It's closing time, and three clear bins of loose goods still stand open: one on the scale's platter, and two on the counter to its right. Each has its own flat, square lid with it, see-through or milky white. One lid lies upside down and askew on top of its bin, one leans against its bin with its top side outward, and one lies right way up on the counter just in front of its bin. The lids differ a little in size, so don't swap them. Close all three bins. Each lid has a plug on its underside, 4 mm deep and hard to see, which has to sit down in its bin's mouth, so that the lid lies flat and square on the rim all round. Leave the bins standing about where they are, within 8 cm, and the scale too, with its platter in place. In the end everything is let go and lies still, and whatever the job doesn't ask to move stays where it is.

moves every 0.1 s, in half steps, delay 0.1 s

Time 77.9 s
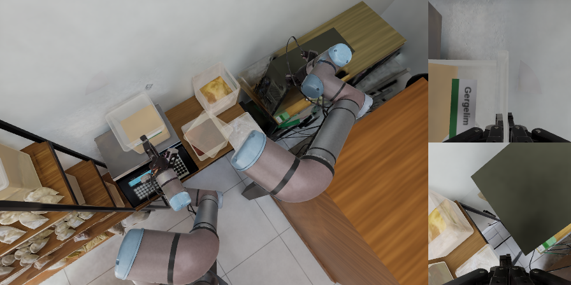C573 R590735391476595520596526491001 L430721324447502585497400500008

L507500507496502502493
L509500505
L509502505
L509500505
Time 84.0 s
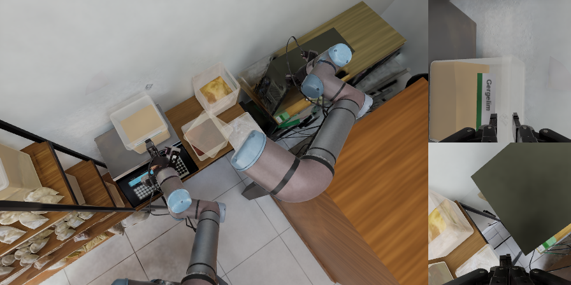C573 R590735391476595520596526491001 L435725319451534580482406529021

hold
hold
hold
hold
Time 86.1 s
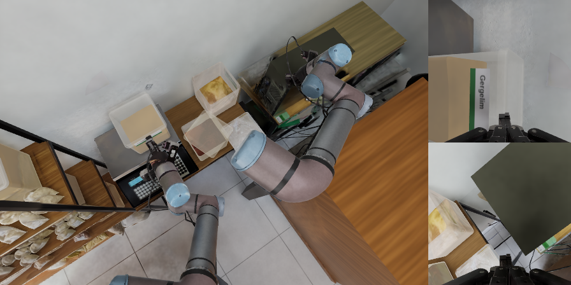C573 R590735391476595520596526491001 L434724324451534580482406529000

L491500510
L492500509
L492500509
L493500507
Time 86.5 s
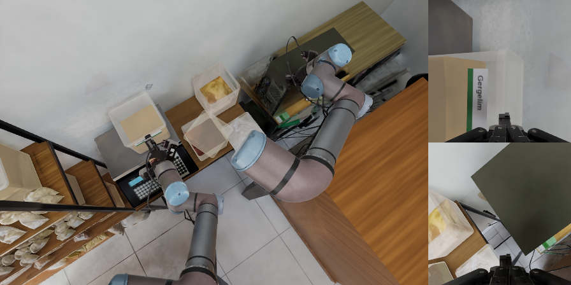C573 R590735391476595520596526491001 L434724325451534580482406529000

L493500507
L493500507
L493502507
L492502509
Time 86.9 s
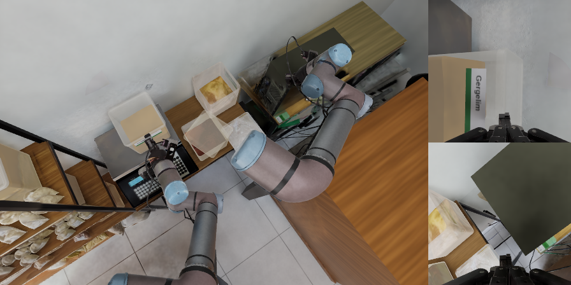C573 R590735391476595520596526491001 L433723326451534580482406529000

L492502509
L492502509
L493502507
L493502507
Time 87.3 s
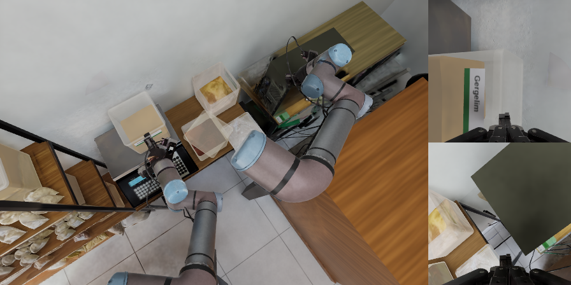C573 R590735391476595520596526491001 L432723327451534580482406529000

L493502505
L494502503
L496502502
hold
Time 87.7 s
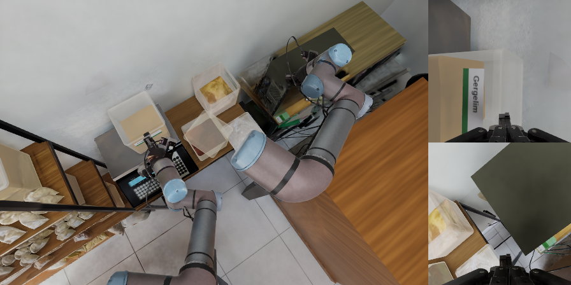C573 R590735391476595520596526491001 L432724328451534580482406529000

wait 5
R508494494500504500500 L507496490
R516490488497508500500 L512492481
R521488486497508500500 L515490478
R523484483497508500540 L524494476503502500526
R526484483499508501540 L530500476504506501526
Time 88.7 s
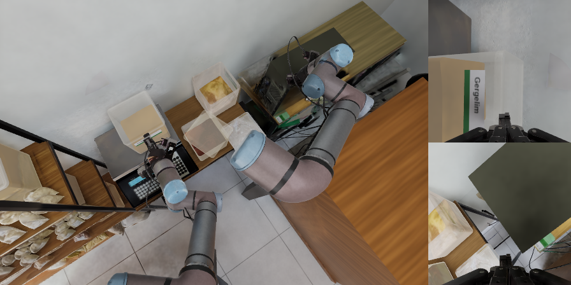C573 R592734390476595520596526489001 L432723326451534580482406529000

R526482483499508501540 L536506476507510501526
R528482482497508503540 L540510477509512502526
R525484485497508503540 L539512478509512502513
R529486480497510503540 L540516480509512502500
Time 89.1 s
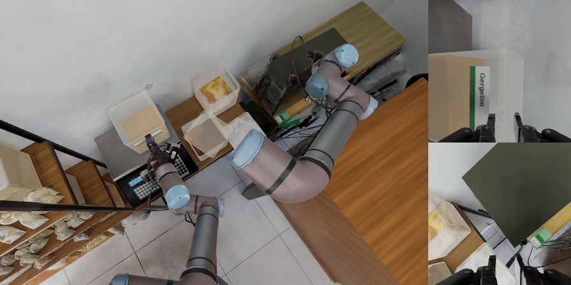C573 R595733388476595520595527486034 L436724324453532582483405528026

R533490479497512503540 L542520481506512503500
R537492477497514503540 L542520481506514503500
R539494476497514503540 L543522483506514503500
R537494477497512503526 L539520484506514503500
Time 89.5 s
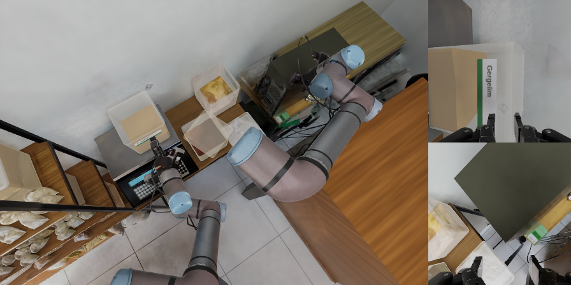C573 R599732385476595520594528481069 L441726321457529585486404526027

R537494477497512503512 L539522484507514501500
R539496476497514503508 L539522484507514501500
R540496474497514503500 L540524485507514501500
R540496474496516504500 L542526487507514501500
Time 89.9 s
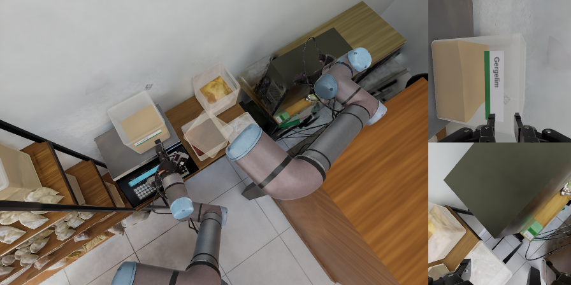C573 R603731383476595520593529475088 L445728320462527589488404524027

R539496476497514503500 L538524488504512501500
R539496476497514503500 L538526488504512501500
R539494476497514503500 L536528490504512501500
R540494474497514503500 L538530491504512501500
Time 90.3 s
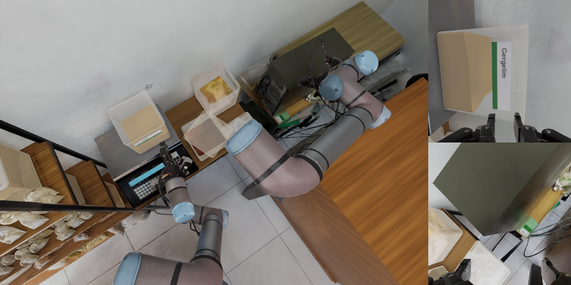C573 R608731380475595520590530469088 L449731318466524591490403522027

R540494474496514504500 L539532493506514500500
R539496476497514503500 L536530493503512500500
R539496476497514503500 L535532494503512500500
R539496476497514503500 L535534494503512500500
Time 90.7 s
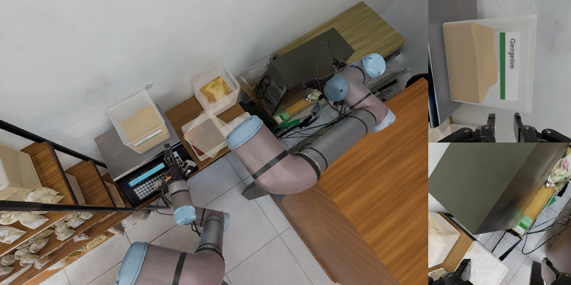C573 R612730377475595520588531464088 L454735317471523593491403521027

R540496474497514503500 L535534494503514500500
R540496474497514503500 L535536494503514500500
R537496477497512503500 L534532496503512500500
R537496477497512503500 L534534496503512500500
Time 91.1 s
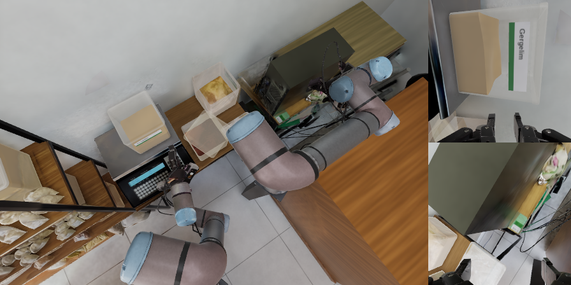C573 R617730374475595521585531458088 L458739317476521595492402520027

R539496476496514504500 L534534496503512500500
R540496474496514504500 L534536496503512500500
R540496474496514504500 L535538494503512500500
R537496477497514503500 L532534494503512500500
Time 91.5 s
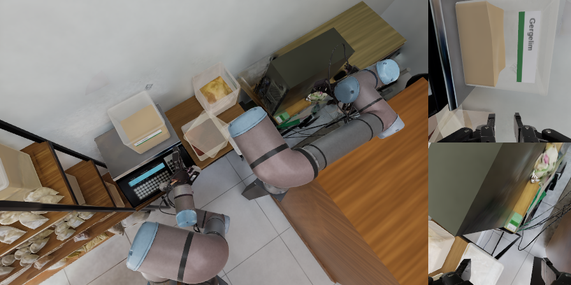C573 R622730371475595521582532453088 L461743316480520596493402519027

R539496476499514504500 L532534494503512500500
R539496476499514504500 L532534492503512500500
R540496474499514504500 L534536493503514500500
R540496474499514504500 L535536491503514500500
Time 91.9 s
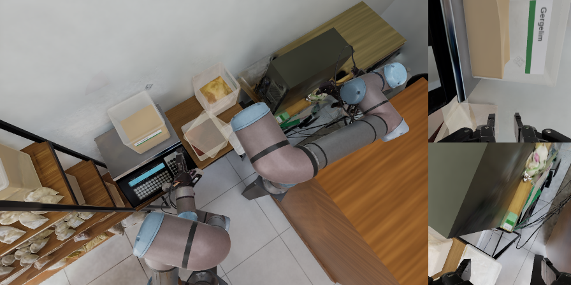C573 R626729368474594521579533448088 L465747316485519597494402518027

R537496477499512504500 L532534492503512500500
R539496476499514504500 L532534492503512500500
R539496476499514504500 L534534490503512503500
R540496474499514504500 L534534490503514503500
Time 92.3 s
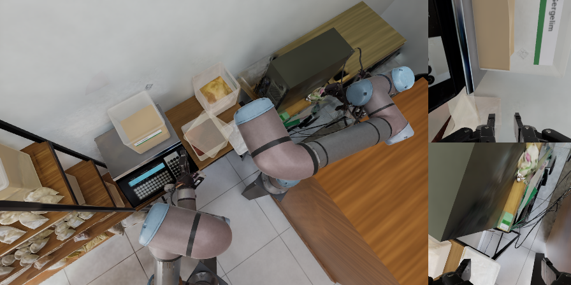C573 R631729365474594522575534444088 L469752315490518598495402518027

R540496474497514503500 L535534489503514503500
R537496477497514503500 L532530489504512501500
R539496476497514503500 L534530490504512501500
R539496476499514504500 L535530489504512501500
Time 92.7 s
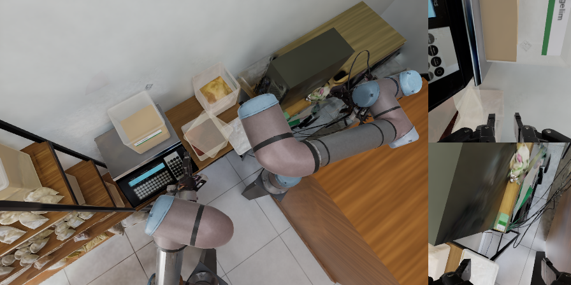C573 R635729362474594523571535439088 L472756314495517598496401517027

R540496474499514504500 L535532489504514501500
R541496473499514504500 L538532488504514501500
R537496474499514504500 L535530489504512501500
R537496474499514504500 L535528489504512501500
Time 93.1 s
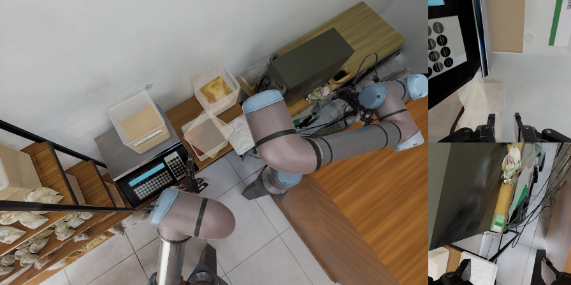C573 R640728359474594524567535435088 L476759312500515599498401515027

R539496476499514504500 L536528490504512501500
R540496474499514504500 L536530490504512501500
R541496473499514504500 L539530490506514500500
R539498476499514504500 L536528490506512500500
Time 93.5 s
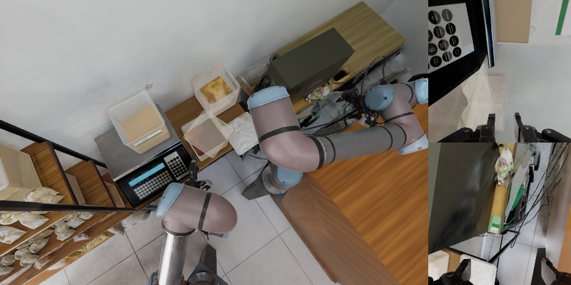C573 R645728356473593525563536431088 L480763311505513599499401513027

R539498476499514504500 L536528493506512500500
R539498476499514504500 L536528493507512501500
R540496474499514504500 L538530494507512501500
R540496474499514504500 L539530493507514501500
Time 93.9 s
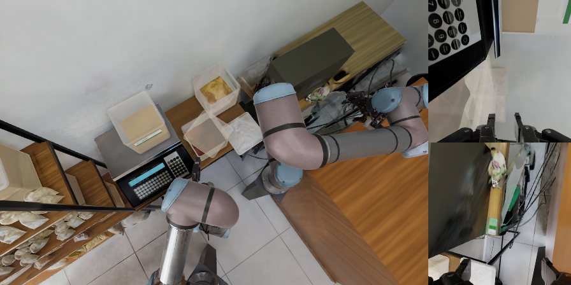C573 R649728353473593526558537427088 L484767310510511599500401511027

R537496474500514503500 L538528494507512501500
R536496476500512503500 L537528496506512500500
R534496477500512503500 L535528497506512500500
R533496479500512503500 L534526499507510498500
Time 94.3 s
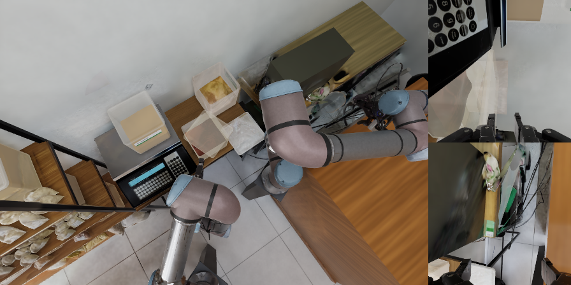C573 R654727350473593527553537424088 L489770310515508599501400508027

R532496480500512503500 L532524497507510498500
R529496480500510503500 L531522499507510498500
R528498482500510503500 L528520499506508500500
R522498485500508503500 L524518500506508500500
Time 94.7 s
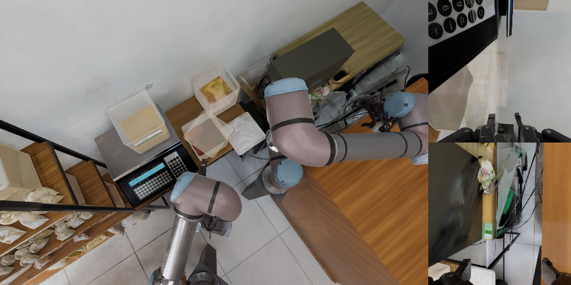C573 R658727348474592528549538422088 L492773310519505598500400506027

R521498486500508503500 L523516499503506500500
R519498488500506503500 L520514499503506500500
R518498489500506503500 L518512501503506500500
R517498491500506503500 L517512499503506500500
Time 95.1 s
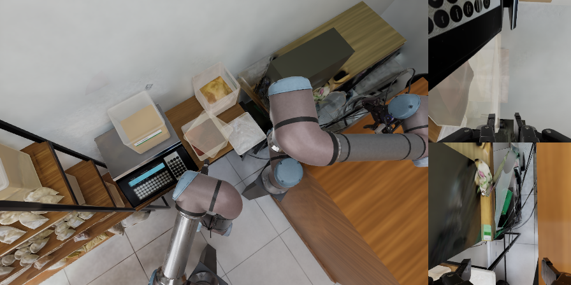C573 R660727346474592529547539420088 L495775310521504598500400504027

R514498491500506503500 L516510501503504500500
R514498491 L516510501503504500500
R512498492 L514510499
R512498492500504500500 L514508499503504500500
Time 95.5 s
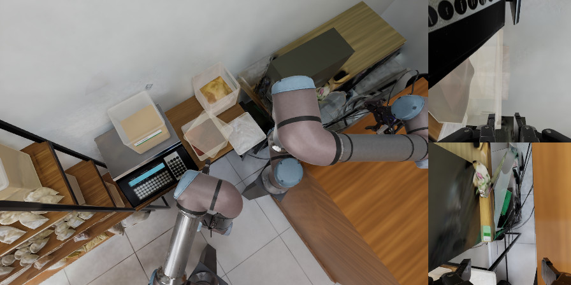C573 R662727345473592530545539419088 L496777310523503597500400503027

R511498494 L511508500
R508498494 L511506500
R508498494500504500500 L511506500503504500500
R508498494 L510506501
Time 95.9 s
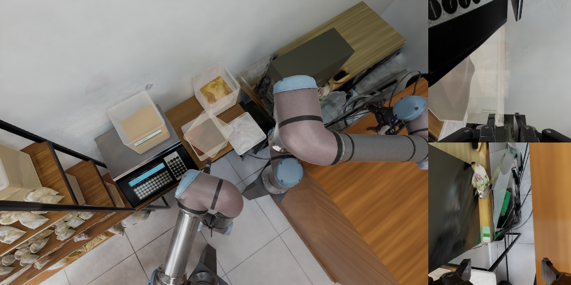C573 R663727344473592530544539419088 L498778310524502597500400502027

R510498495 L508504500
R510498495 L508504500
R508498497500504500500 L508504500
R507498495 L508504500501502499500
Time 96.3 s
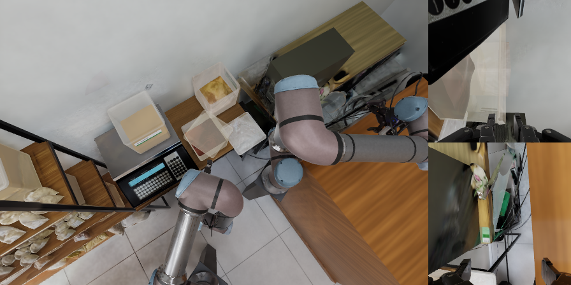C573 R664727343474592530543539418088 L499778310525501597500400501027

R507498495 L508506500
R507498495 L508506500
R508500497501502501500 L508506500501502499500
R508500497 L508504500
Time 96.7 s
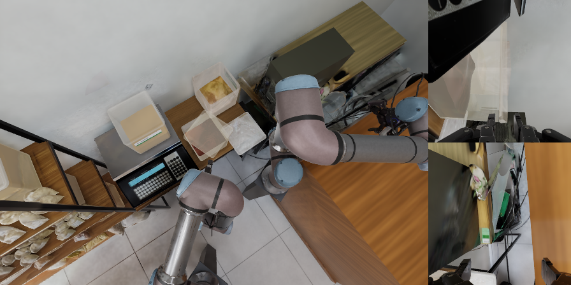C573 R665727343474592530542539418088 L499779310526501597500400501027

R506500497 L507502498
R504498498 L506502500
L504500498
hold
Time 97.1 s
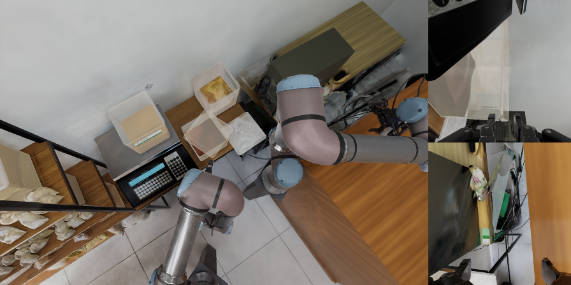C573 R665726343474591531541540418088 L500780310526500597500400500027

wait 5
L499502510
L498502520
L501502531
L503500538
L508498545
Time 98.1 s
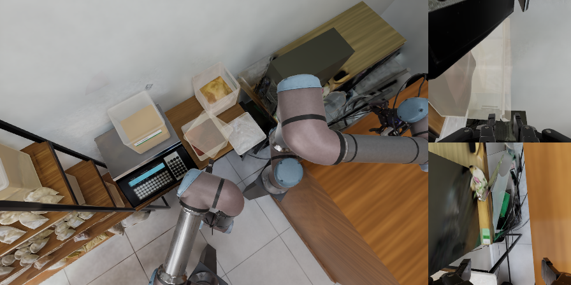C573 R666726343474591531541540418088 L501780312527501596500400501027

L509498546
L508498542
L506496535
L502496524
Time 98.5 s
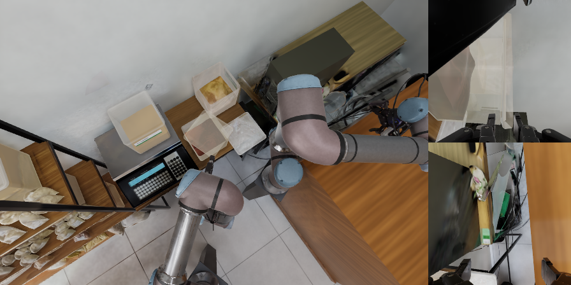C573 R666726343474591531541540418088 L502780316527501596500400501027

L502496515
L500496508503500500474
L500496506503500500474
L499496504503500500474
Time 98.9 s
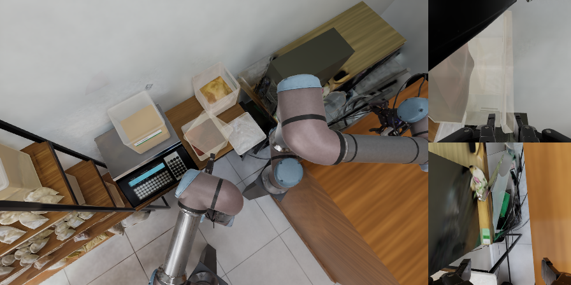C573 R666726343474591531541540418088 L502780319527500596500400501026

hold
L499500501500500500486
L497500500500500500492
L499500499500500500492
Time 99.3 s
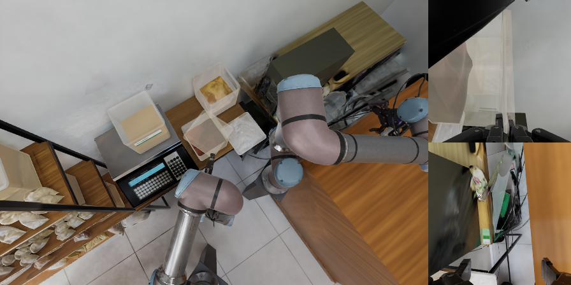C573 R666726343474591531541540418088 L502780319527499596500400500008

L500502500499500501492
hold
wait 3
L500486500
L500474500
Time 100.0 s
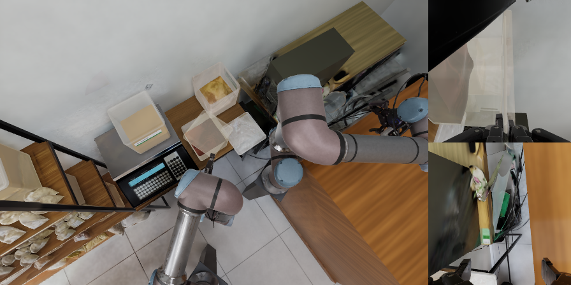C573 R666726343474591531541540418088 L502780319527500596500400500008

L500464500506500514492
L500458500514500529492
L500456500519498542492
L499458499523496551492
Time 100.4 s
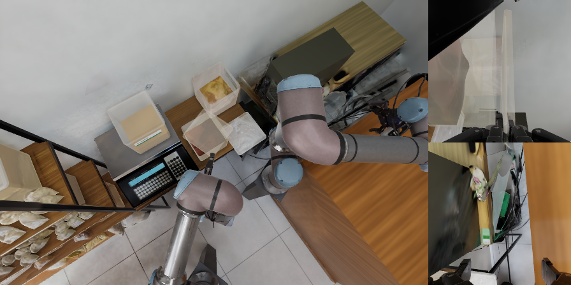C573 R666726343474591531541540418088 L502777319527500596505400498008

L499458499524494557492
L500460497525492558492
L498460496525490561492
L497462497525490561492
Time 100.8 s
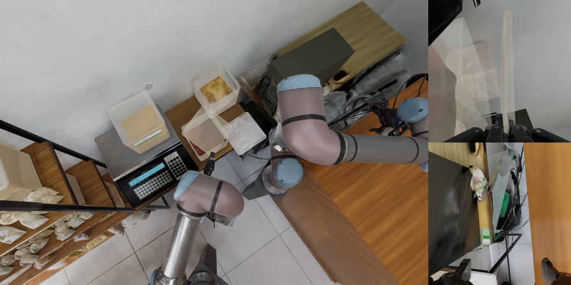C573 R666726343474591531541540418088 L502772319525497597528405490008

L497464497522488561492
L496468496522486561492
L496470496521484560492
L494474495520484561492
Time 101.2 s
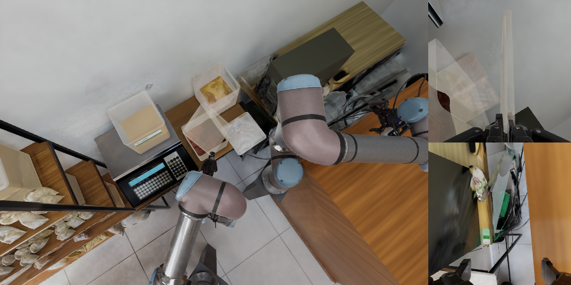C573 R666726343474591531541540418088 L501768318521493597552416483008

L494476495520482561492
L493478493518482563492
L491480495517480562492
L490482493517480562492
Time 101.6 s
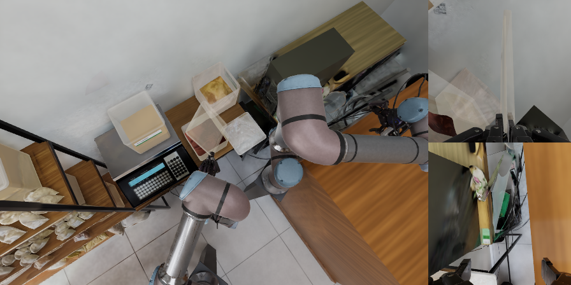C573 R666726343474591531541540418088 L500766318516491598573434482008

L490486493514480562492
L490488493513480560492
L490490493511478562492
L491492492510478560492
